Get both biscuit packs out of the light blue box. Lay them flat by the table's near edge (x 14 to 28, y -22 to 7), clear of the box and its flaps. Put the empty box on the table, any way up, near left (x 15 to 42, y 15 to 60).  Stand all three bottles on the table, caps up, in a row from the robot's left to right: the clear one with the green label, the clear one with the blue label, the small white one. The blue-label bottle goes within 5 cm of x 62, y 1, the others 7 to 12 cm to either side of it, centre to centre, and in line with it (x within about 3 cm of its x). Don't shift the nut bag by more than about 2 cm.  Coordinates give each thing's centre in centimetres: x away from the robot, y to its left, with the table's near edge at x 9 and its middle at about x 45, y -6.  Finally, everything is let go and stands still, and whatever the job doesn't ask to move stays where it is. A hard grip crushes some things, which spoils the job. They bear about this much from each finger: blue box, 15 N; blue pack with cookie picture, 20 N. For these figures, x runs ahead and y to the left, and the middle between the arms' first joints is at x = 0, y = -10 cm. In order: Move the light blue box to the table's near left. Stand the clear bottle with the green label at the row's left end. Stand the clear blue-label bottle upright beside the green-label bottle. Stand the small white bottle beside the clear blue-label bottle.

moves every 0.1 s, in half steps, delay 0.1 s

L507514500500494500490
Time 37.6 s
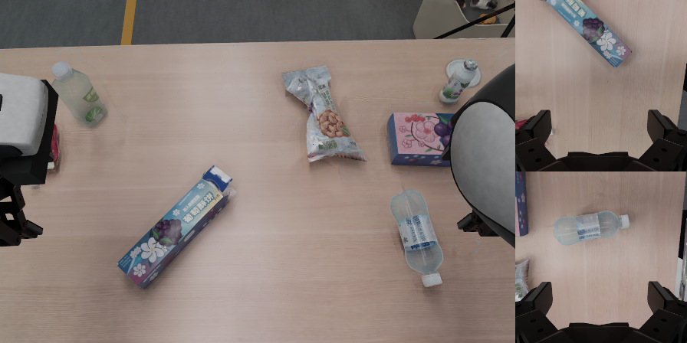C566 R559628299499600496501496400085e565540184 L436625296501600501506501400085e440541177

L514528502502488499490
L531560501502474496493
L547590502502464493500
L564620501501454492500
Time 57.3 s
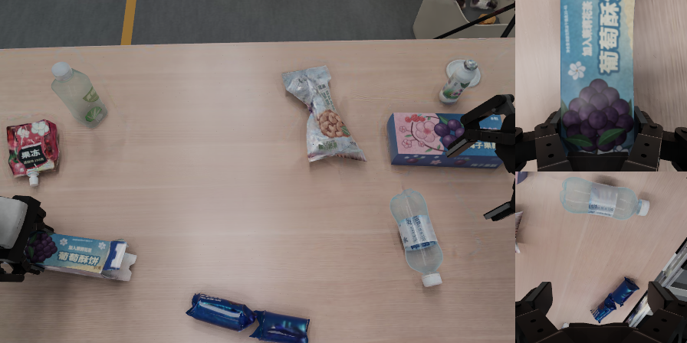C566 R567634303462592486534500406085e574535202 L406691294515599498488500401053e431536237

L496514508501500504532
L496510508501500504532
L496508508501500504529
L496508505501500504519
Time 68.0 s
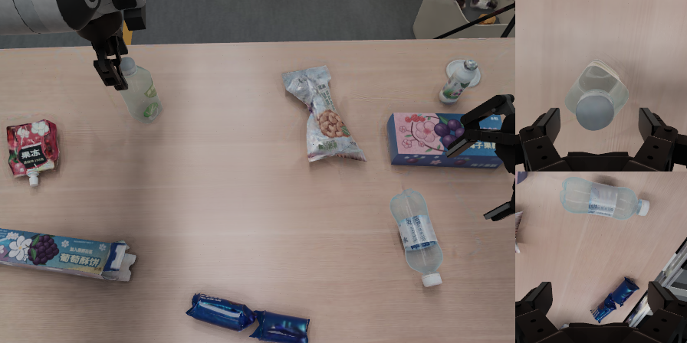C566 R567634303462592486534500406085e574535202 L439662370500600500513500401070e441549262

L500500493
L500500493
L500500493
L501498494
L501498494
L502498496
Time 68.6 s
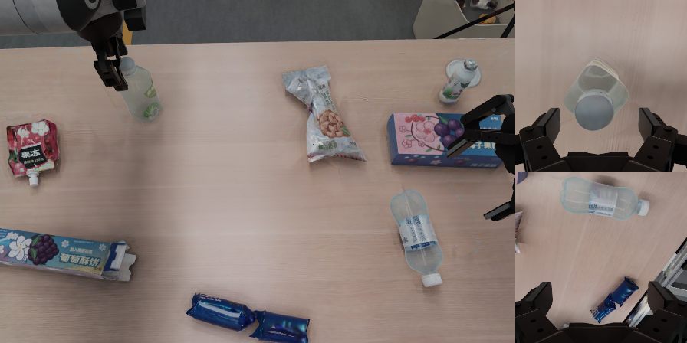C566 R567634303462592486534500406085e574535202 L439662370500600500514500401070e441549262

R504508502498510501500 L502480496
R508518504496520501500 L502462496
R515540506488546501500 L496422491
R520558513484566502500 L489386486
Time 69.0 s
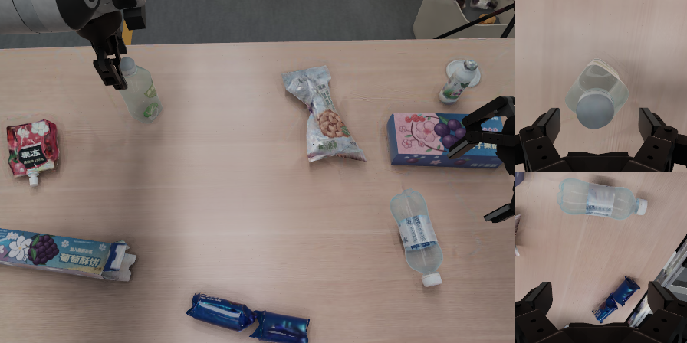C566 R568635303462591486529498404085e574535202 L439660370500600500514500401070e441548261

R524578512480584503500 L463360465
R527590512475594504500 L437348450
R523596507472600503500 L418358439
R522598503471602505500 L411374432
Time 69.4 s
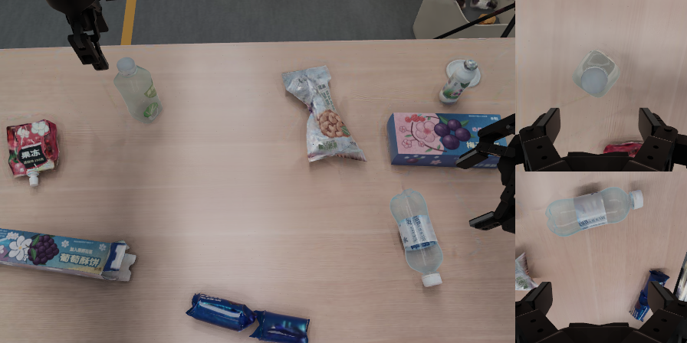C566 R571647304455589495483486402085e573534205 L433640367499600502515502401070e439543252

R518600497472604503500 L428406439496504498500
R514600492472604503500 L446434446496506498500
R512598486471604502500 L474466459494506499500
R509598483470604503500 L490486470494506499500
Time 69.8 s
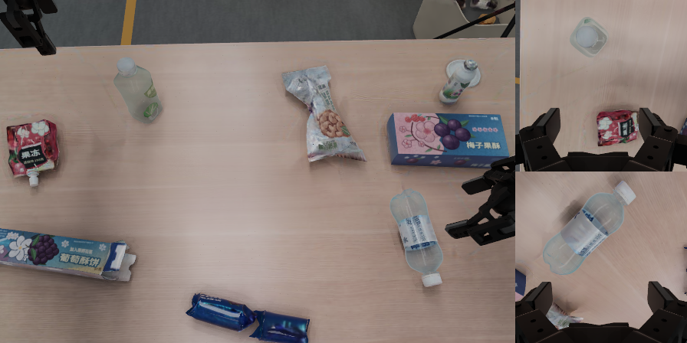C566 R573661303453588507437473427085e572533210 L422627361499600502516502401070e437539244

R508594481471598502500 L500496477494506499500
R508590481473592501500 L501498482494506499500
R509574486477574500500 L501498482494506499500
R506558491480556497500 L501496484494506499500
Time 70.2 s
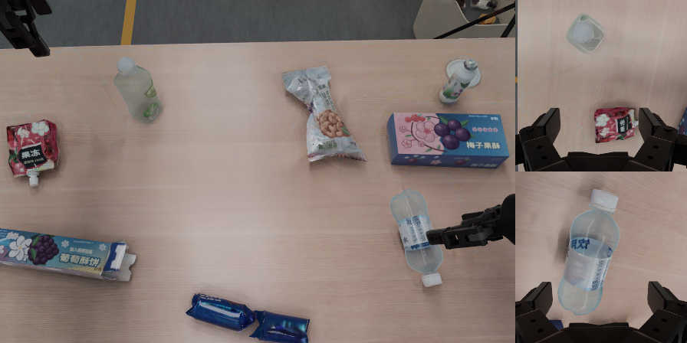C566 R574673300457588517412463469085e572533215 L422627360499600502516502401070e437538243

R504536499488534497500 L501494484496506498500
R502522506492518496500 L501494484496506498500
R502512509496510495500 L501494484496506498500
R501508512498506497500 L501494484496504498500
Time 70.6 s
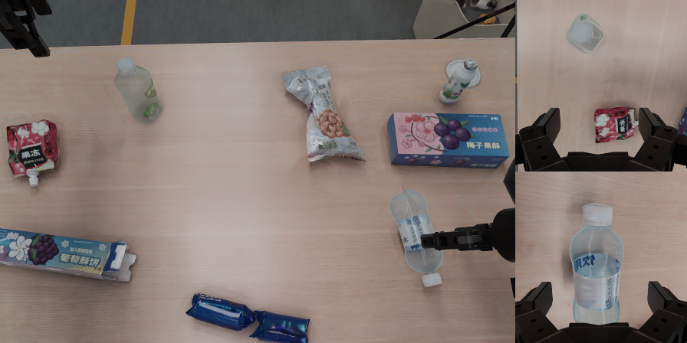C566 R575677298459589519409462483085e572533219 L422627360499600502515502401070e437538243

R500506510 L501494484496504498500
R500506510 L501494484
R500506510 L502494486
R500506510 L500494487
R500506510 L500494487
R500506510 L500494487
R499506508 L500494487
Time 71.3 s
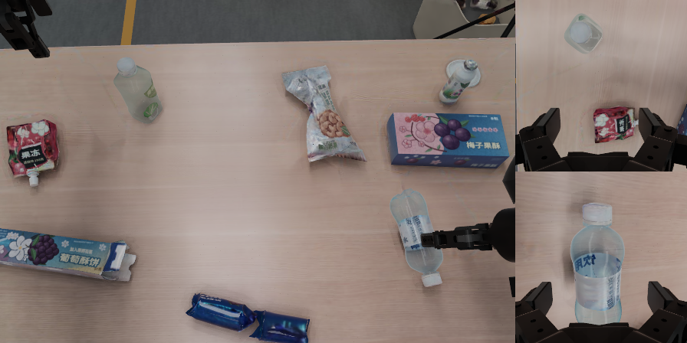C566 R575677299459589519409462484085e572533219 L422627360499600501515501401070e437538243

R500506507 L500494487
R502504506 L501494489
R504502505 L501496492
R504500505 L501498494
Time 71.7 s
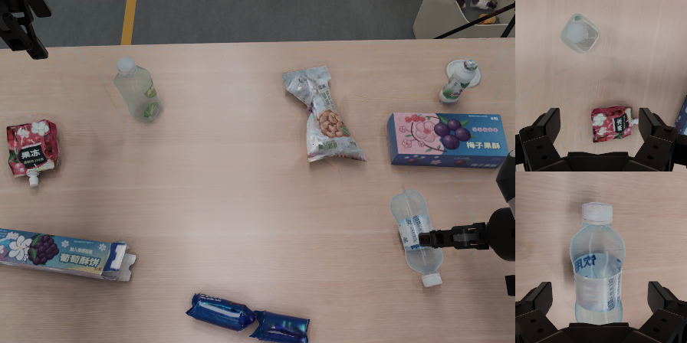C566 R575678299460590519409462485085e572533221 L422627359500600500514500401070e437538243

R502500506
R502500506
R501500504
R502500503
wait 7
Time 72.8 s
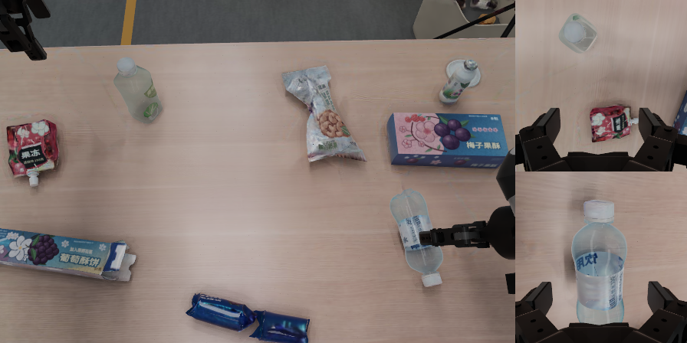C566 R575678300460590519408463485085e571533222 L422627358500600500514500401070e437538242

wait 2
R494512499
R490524500
R484542499
R483556498500498497500
R485560497
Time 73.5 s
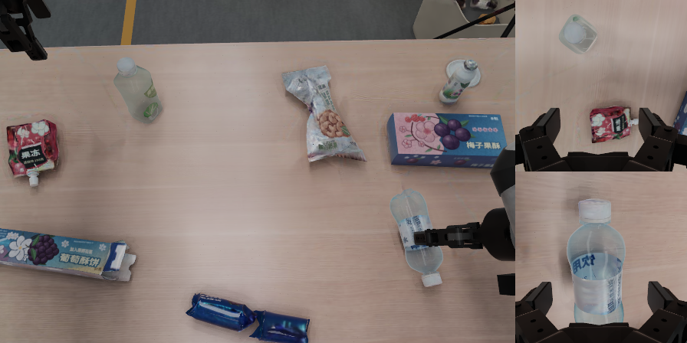C566 R572682300460589520409462487085e571533227 L422627358500600500514500401070e437538242

R488560497
R489554499
R491548502
R495534504
